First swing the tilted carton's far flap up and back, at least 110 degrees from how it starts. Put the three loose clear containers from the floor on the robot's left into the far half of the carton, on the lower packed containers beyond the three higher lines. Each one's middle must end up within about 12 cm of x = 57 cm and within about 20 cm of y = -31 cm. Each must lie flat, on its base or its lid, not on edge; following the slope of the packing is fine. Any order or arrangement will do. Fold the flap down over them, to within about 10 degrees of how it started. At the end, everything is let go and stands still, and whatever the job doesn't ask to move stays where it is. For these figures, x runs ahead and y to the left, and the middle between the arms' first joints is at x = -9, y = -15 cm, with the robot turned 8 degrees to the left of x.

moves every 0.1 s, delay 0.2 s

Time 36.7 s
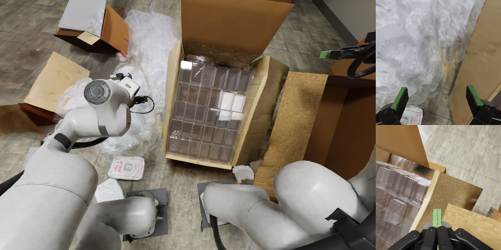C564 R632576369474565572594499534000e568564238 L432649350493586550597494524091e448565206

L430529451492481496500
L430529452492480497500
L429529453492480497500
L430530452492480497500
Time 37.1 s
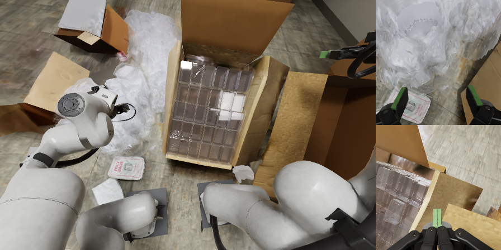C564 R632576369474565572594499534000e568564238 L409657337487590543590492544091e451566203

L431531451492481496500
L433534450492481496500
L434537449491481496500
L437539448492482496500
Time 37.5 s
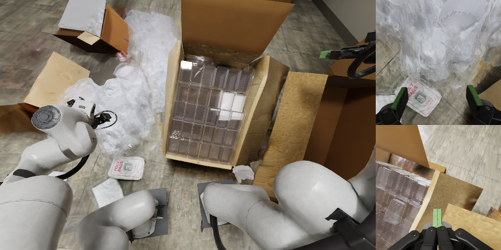C564 R632576369474565572594499534000e568564238 L387665323482592535578491562091e452566204

L438541447492482495500
L440543446493483495500
L441544445493483496500
L443545444493484496500
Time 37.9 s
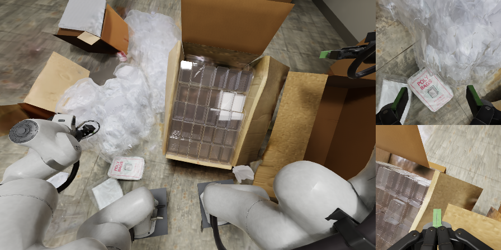C564 R632576369474565572594499534000e568564238 L369675306481595525563491577091e450564209

L444546442493485496500
L447547441494485495500
L448548439494487495500
L451549437494487495500
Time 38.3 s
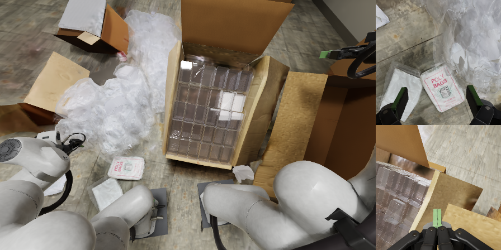C564 R632576369474565572594499534000e568564238 L354687288482597518545492589091e443563217

L454550436495488494500
L458552434495488494500
L460554433495489494500
L461555431495489494500
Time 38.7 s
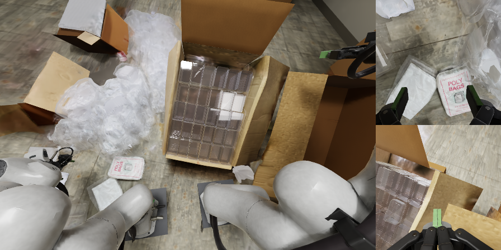C564 R632576369474565572594499534000e568564238 L342700268486598512529493596091e433564225

L462555430494489494500
L462556430494490494500
L462557430495490494500
L463558432496490494500
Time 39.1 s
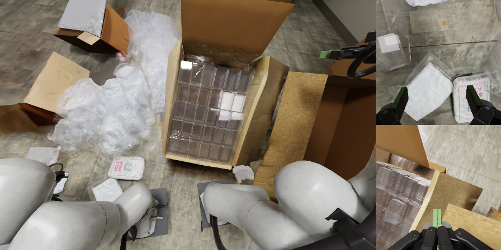C564 R632576369474565572594499534000e568564238 L334714247491599507512494599091e419568235

L464560434496490493500
L467562441498491493500
L470564449499492492500
L479565469501496494500
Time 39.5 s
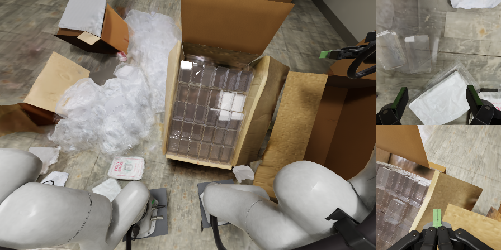C564 R632576369474565572594499534000e568564238 L325727224494600501497499600091e402577241

L485565486502499495500
L492556501503502496500
L494546507503503498500
L494531507502503499500
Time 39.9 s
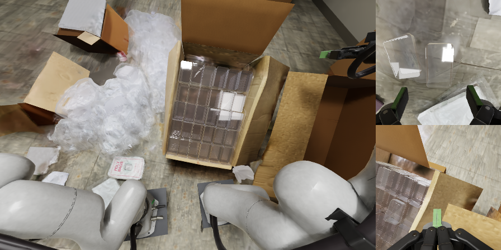C564 R632576369474565572594499534000e568564238 L320743211499600498489502599091e387589241

L495519506503503500500
L497512506503503500500
L498509506503503500500
L499508506503503500500
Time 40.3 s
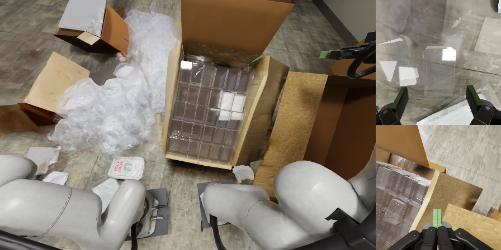C564 R632576369474565572594499534000e568564238 L319750212501600498489502599091e381595242

L500508506503503500500
L500508504502503500500
L500506502
L500504501
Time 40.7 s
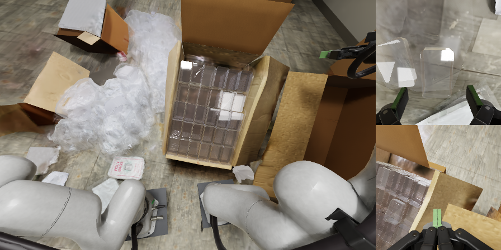C564 R632576369474565572594499534000e568564238 L318751213500600499490501599091e381596241

hold
hold
hold
hold
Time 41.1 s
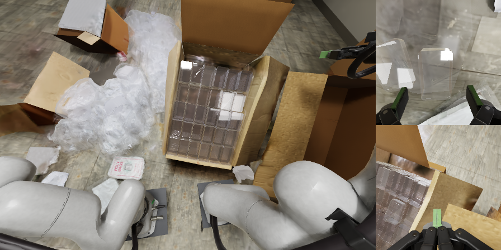C564 R632576369474565572594499534000e568564238 L318753213500600500492500600091e380597241

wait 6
L494505500
L488510500500501500500
L487518500
L489525500
L493530499
L495532498
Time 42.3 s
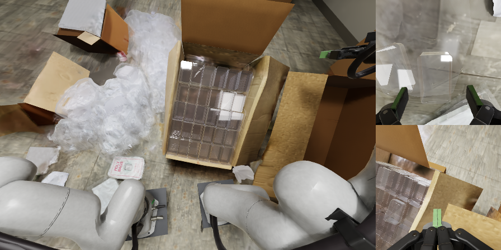C564 R632576369474565572594499534000e568564238 L316754213500600500492500600091e379599241

L496532498
L496531499
L495530499
L495529499
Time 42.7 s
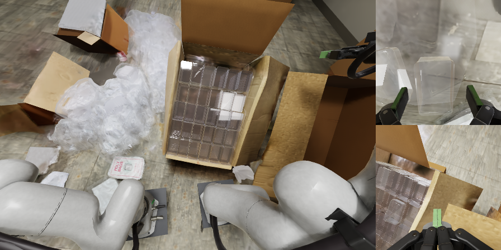C564 R632576369474565572594499534000e568564238 L316762213500600500492500600091e375604240

L495526499
L496523499
L496516500
L496510500
